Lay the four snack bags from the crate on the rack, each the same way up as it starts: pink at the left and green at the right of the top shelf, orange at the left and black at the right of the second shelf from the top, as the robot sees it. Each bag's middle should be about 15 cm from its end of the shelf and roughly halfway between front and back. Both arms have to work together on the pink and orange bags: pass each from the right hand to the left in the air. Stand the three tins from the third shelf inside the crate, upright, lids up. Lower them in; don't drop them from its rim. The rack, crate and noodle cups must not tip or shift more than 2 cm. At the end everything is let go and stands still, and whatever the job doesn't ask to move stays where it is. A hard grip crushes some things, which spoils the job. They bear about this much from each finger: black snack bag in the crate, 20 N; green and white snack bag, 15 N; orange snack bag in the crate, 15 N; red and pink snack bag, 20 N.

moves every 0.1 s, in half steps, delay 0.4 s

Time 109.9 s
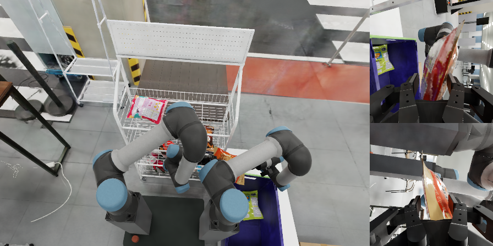C555 R589782359407489464516402488046 L554771365593537493537407491047

hold
hold
hold
hold
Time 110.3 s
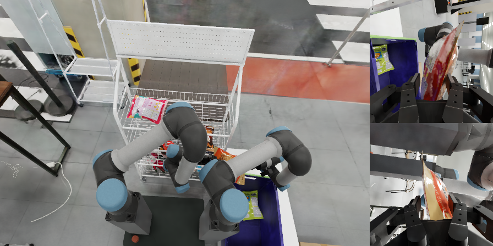C555 R589782359407489464516402488046 L554771365593537493537407491042

hold
L500500500500500500506
L500500500500500500506
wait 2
L500500500500500500495
L500500500500500500493
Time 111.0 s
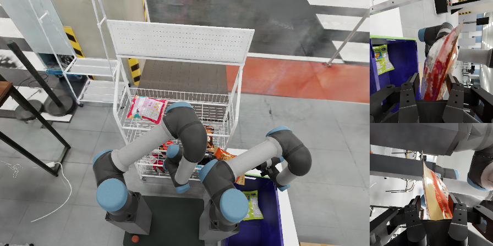C555 R589782359407489464516402488046 L554771365593537493537407491044

L500500500500500500493
L500500500500500500493
hold
hold
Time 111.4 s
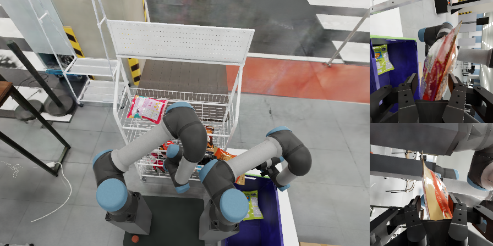C555 R589782359407489464516402488046 L554771365593537493537407491050

hold
hold
L500500500500500500506
L500500500500500500506
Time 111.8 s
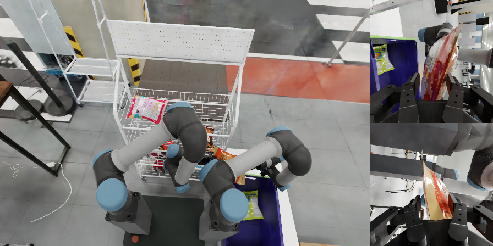C555 R589782359407489464516402488046 L554771365593537493537407491043

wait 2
L500500500500500500495
L500500500500500500493
L500500500500500500493
L500500500500500500493
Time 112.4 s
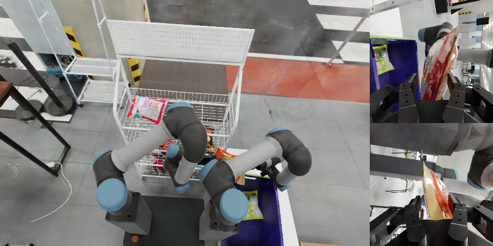C555 R589782359407489464516402488046 L554771365593537493537407491048

hold
hold
hold
hold
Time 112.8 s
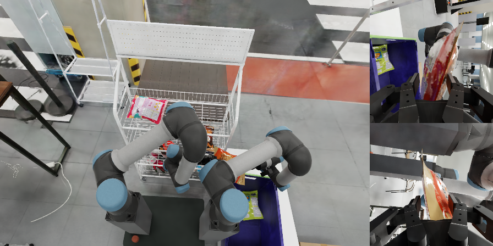C555 R589782359407489464516402488046 L554771365593537493537407491043

L500500500500500500506
L500500500500500500506
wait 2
L500500500500500500495
L500500500500500500494
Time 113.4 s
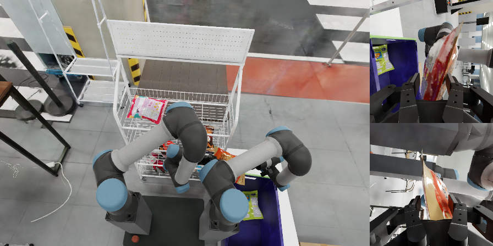C555 R589782359407489464516402488046 L554771365593537493537407491042

L500500500500500500494
L500500500500500500494
hold
hold
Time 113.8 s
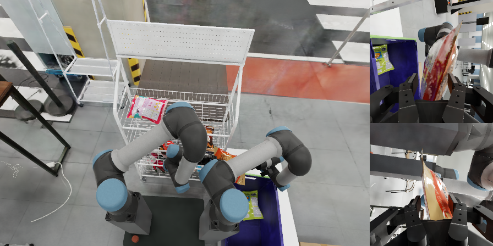C555 R589782359407489464516402488046 L554771365593537493537407491048

hold
hold
L500500500500500500505
L500500500500500500505
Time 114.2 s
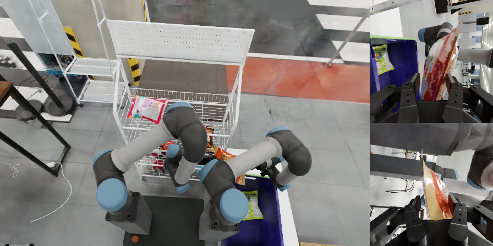C555 R589782359407489464516402488046 L554771365593537493537407491042

L500500500500500500496
hold
L500500500500500500495
L500500500500500500494
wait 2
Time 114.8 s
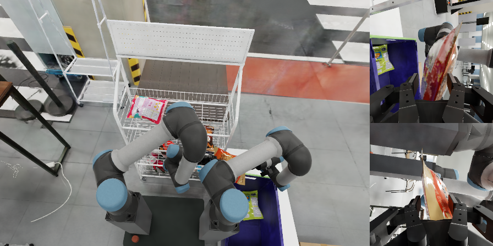C555 R589782359407489464516402488046 L554771365593537493537407491047

hold
hold
hold
hold
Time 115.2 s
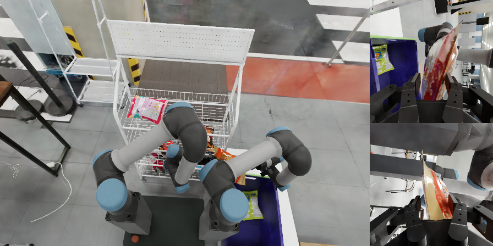C555 R589782359407489464516402488046 L554771365593537493537407491041

L500500500500500500505
L500500500500500500505
L500500500500500500496
hold
L500500500500500500495
L500500500500500500494
hold
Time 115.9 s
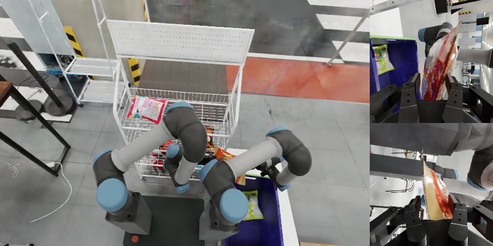C555 R589782359407489464516402488046 L554771365593537493537407491043

hold
hold
hold
hold
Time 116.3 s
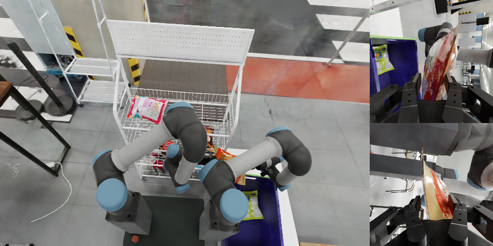C555 R589782359407489464516402488046 L554771365593537493537407491038

hold
L500500500500500500506
L500500500500500500506
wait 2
L500500500500500500495
L500500500500500500493
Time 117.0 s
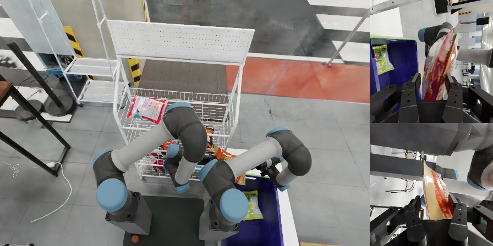C555 R589782359407489464516402488046 L554771365593537493537407491040

L500500500500500500493
L500500500500500500493
hold
hold
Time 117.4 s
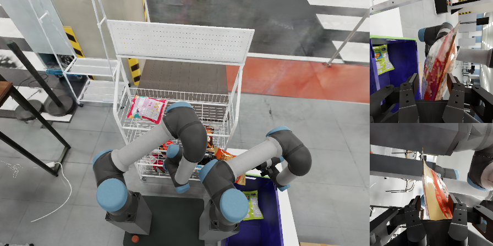C555 R589782359407489464516402488046 L554771365593537493537407491046

hold
hold
R500500500500500500513
R500500500500500500513
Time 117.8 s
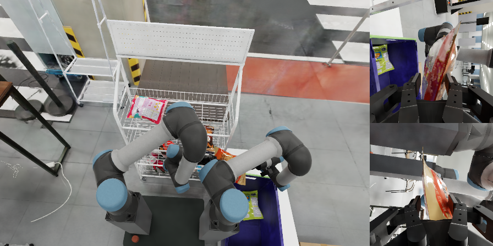C555 R589782359407489464516402488046 L554771365593537493537407491039

R500500500500500500513
R500500500500500500513
R500500500500500500506
hold
hold
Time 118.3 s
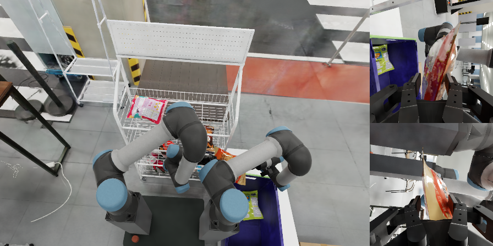C555 R589782359407489464516402488049 L554771365593537493537407491039

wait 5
R500500500500500500512
R500500500500500500512
R500500500500500500512
R500500500500500500512
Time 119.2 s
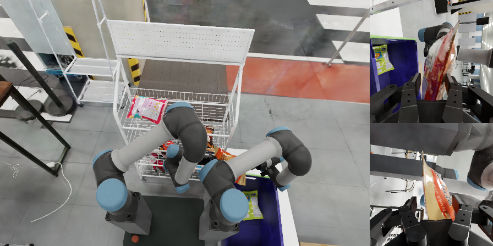C555 R589782359407489464516402488059 L554771365593537493537407491039

R500500500500500500506
hold
hold
R516502504
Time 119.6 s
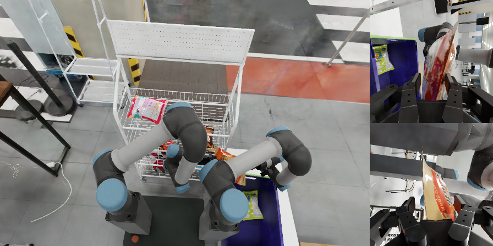C555 R589782359407489464516402488068 L554771365593537493537407491039

R531504511
R563508523
R592512536500502502500
R605512544499518504500 L484506502
R608512548501532506500 L467510501496498501500
R599512553503560510500 L424522505490492503500
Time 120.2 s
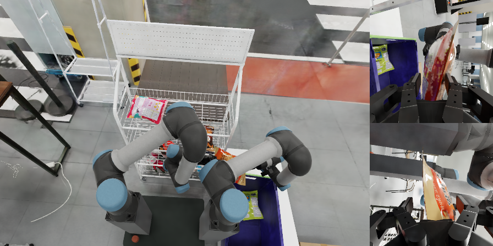C555 R590782359407489464516402488071 L554771365593537493537407491039

R591512556504582515500 L383534509485486504500
R579514558503602521500 L346544520479474503500
R573516557503614523500 L320550530475466504500
R569520556500620526500 L311548560476452499500
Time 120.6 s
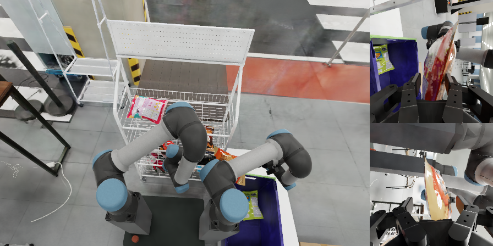C555 R600783363406489467517402487071 L553771365593537493537407491039

R569524556498624526500 L314544586477440495500
R569534552494626529500 L322538616482430485500
R570540549492626529500 L331534637487422480500
R573554543485624532500 L331528645493420477500
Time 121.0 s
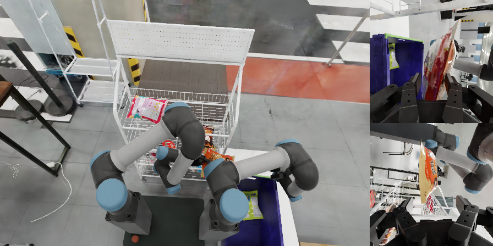C555 R610784370402482500517404480071 L539776367592538497538408500039

R575564537479622533500 L331524649498422473500
R579578528471620534500 L323520644503426478500
R582592520463618535500 L317516635505430480500
R582608506452614536500 L308518624506434487500
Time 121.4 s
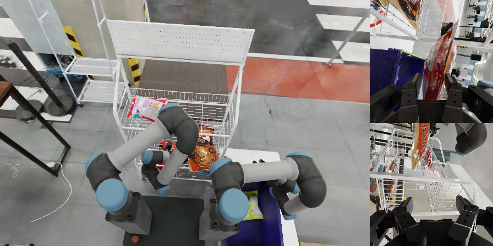C555 R619788378421471554515405471071 L516781380591535520531407519039

R581624496444610534500 L302520611507436493500
R576642477430602534500 L296526598506438501500
R572656462422594533500 L291532587505440507500
R561672442411582531486 L287542574502440512500
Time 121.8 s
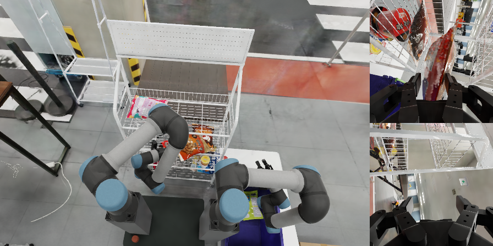C555 R627795382456469585514405473071 L498784396585527545517405526039

R553682425401572530486 L285550562502438516500
R538694406391556527472 L296558543499440520500
R526700393385542524472 L308564527499442522500
R515702385382524517464 L346564516499452520500
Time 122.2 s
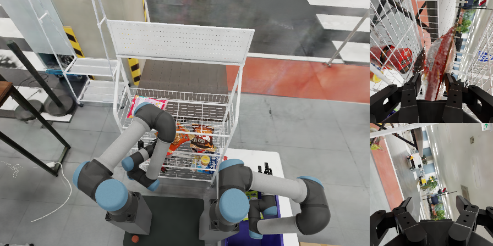C555 R639812381507493599520402492071 L471787410569524569508404527039

R507702380381510513471 L379562513499460518500
R502706391381490509462 L425558528500472512500
R498708403382476507470 L461556543501482508500
R496712427390460504468 L487552551499490504500
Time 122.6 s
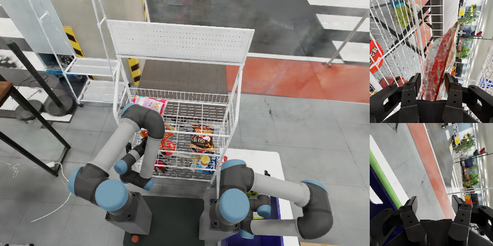C555 R645835371531537588533409526054 L447793416548529583508405529039

R498712447396450505476 L502550553
R500692472417450504483 L508544546
R499674492435456503492 L509540538
R499636504457466502495 L504530525
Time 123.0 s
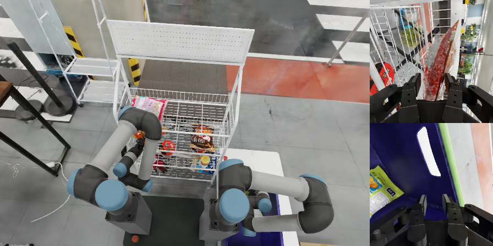C555 R645860359529575559537434566024 L436800419535532588510405530039

R499602510471476502500 L502520516
R499566510484486502500 L501512508
R497540508492492501500 L499506504
R497522504 L498504502
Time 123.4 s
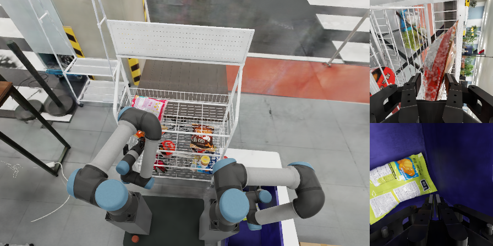C555 R645884354518593532522464591004 L437806425533532589510405530039

R498512502
R498508502
R498504502
R496504501
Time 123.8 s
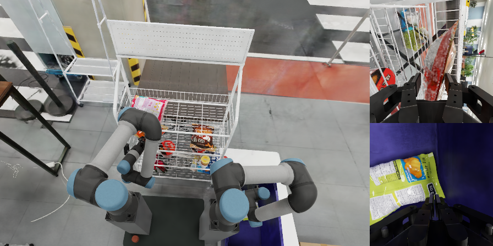C555 R646893355516595525516472595004 L437807426533532589510405530039

hold
hold
hold
hold
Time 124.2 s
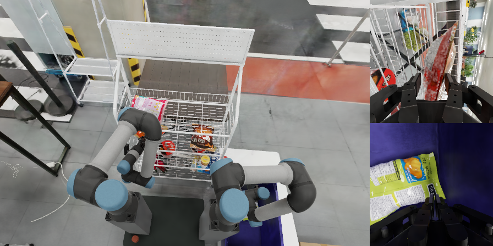C555 R646894355516596525515473595004 L437808426533532589510405531039

hold
hold
R497510506 L502498500500500500512
R494522511504500499496 L502498500500500500512
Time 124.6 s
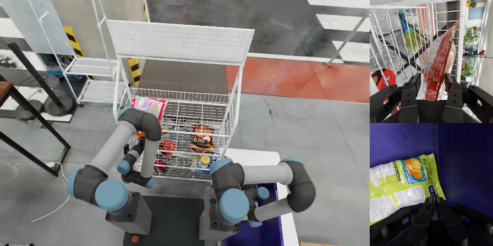C555 R645895355515596525515473595004 L437808426533532589510405531039

R489544523508500499514 L502498500500500500524
R483564532510500497500 L502500500500500500524
R480578538512500498500 L495506489493500503515
R478588541514500498500 L491514477485500506512
R480590538512500498496 L483520453474500510500
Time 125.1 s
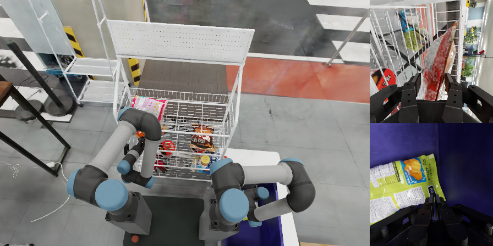C555 R645896356515595525515472595004 L437808426533532589510405531044

R483590532510500499486 L474522431464500513500
R489576523506500499486 L468518413457500516500
R491564517504500501486 L462512401455500518500
R495544495500500500493 L465500418455498516500
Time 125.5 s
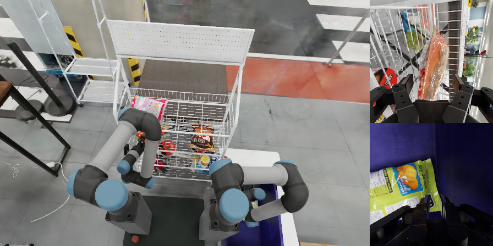C555 R643903359516594529514469594018 L437808426533533588510406532063

R495528477494500501500 L470490439455498516500
R493516450488500502500 L474472472454494513500
R492508430484500502500 L476456497452492513500
R490504414477500503496 L463450491446490512500
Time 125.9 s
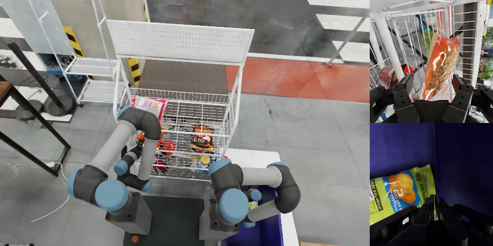C555 R641913363517593533514465593004 L434811417530548582515412545063

R490502404473500504514 L449448474441490514500
R488500385463500505500 L427456435433490515500
R489498367455500506500 L406464397427490516500
R487496353449500507500 L389474375425486515500
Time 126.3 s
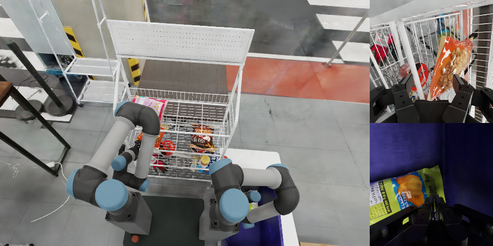C555 R640917358516594529514469594004 L430808411525566570520425563063

R486496344442502508496 L376480363423480513500
R489496341442502510486 L374482383432474510500
R489494341442502510486 L372484407440468509500
R490494343442500510486 L388484449452468509500
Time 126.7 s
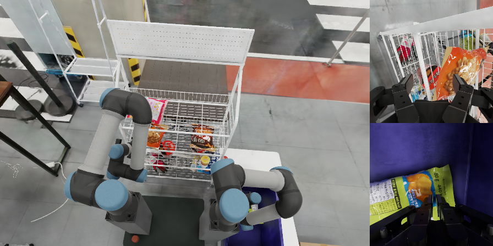C555 R638917345514598515514483597013 L423803406518584551521446581063

R492494345444500510493 L403484486462470509500
R491496351446500508500 L426486507475476506500
R490496357450500509500 L446488521483482506500
R491498381458500508500 L465492517490488503500
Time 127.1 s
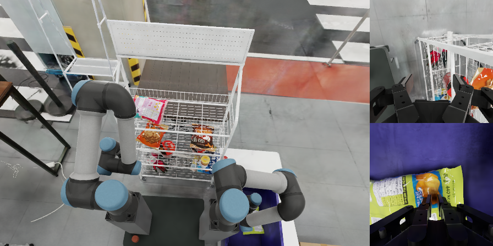C555 R636917327511599492515507599007 L408801392509596526515473595063

R494498404467502507496 L480494513494492501500
R495498437477502505514 L489496508
R498500461486502502500 L493498507
R500488486494500501500 L495498505
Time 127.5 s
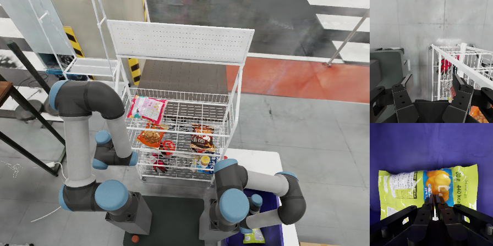C555 R635917311508596472514527595004 L399800391504599515506485599063

R502476502 L497498506
R505452523496500501500 L497498504
R509430538492500501493
R513426550477496503531
